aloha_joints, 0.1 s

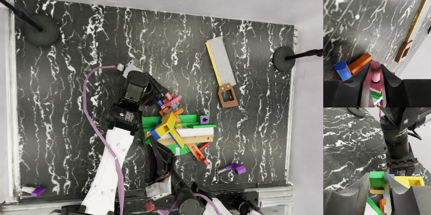R joints 62 109 52 57 23 -30, 312 114 165, 77 64 1, 55 -68 49, 22. L joints -17 125 91 -18 25 -62, 479 57 65, 42 -57 -71, 43 -56 71, 13. Camera 458 179 723, -6 -18 -98, 2 -98 18
[-0.288, 2.182, 1.594, -0.310, 0.430, -1.091, 0.15, 1.081, 1.895, 0.912, 0.994, 0.403, -0.516, 0.24]

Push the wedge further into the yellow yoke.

[-0.290, 2.183, 1.600, -0.334, 0.438, -1.088, 0.00, 1.076, 1.895, 0.913, 0.993, 0.402, -0.514, 0.16]
